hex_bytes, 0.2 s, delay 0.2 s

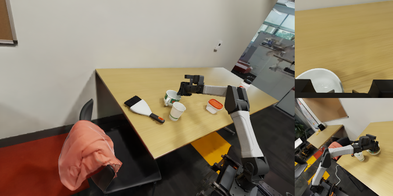R 429 555 973, -28 56 78, 94 0 34, 35. Camera 645, 17 55 82, 96 -29 0

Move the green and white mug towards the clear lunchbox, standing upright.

7C47FE835800800800841
